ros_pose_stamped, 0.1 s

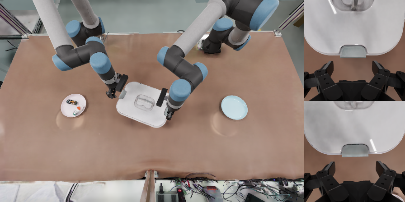R 486 -190 207, 0 0 -100, 92 -39 0, 80. L 620 129 208, 0 0 -100, -92 38 0, 76. Camera 822 27 940, -34 -1 -94, 2 100 -2
right_pose: {position: {x: 0.4863, y: -0.1896, z: 0.2065}, orientation: {x: 0.834, y: 0.551, z: 0.000, w: 0.000}}
right_gripper: {position: 0.0796}
left_pose: {position: {x: 0.6198, y: 0.1288, z: 0.2075}, orientation: {x: -0.555, y: 0.832, z: -0.001, w: 0.001}}
left_gripper: {position: 0.0762}

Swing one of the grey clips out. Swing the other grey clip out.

right_pose: {position: {x: 0.4862, y: -0.1889, z: 0.1848}, orientation: {x: 0.834, y: 0.551, z: 0.000, w: 0.000}}
right_gripper: {position: 0.0750}
left_pose: {position: {x: 0.6211, y: 0.1308, z: 0.1856}, orientation: {x: -0.554, y: 0.832, z: -0.001, w: 0.001}}
left_gripper: {position: 0.0750}
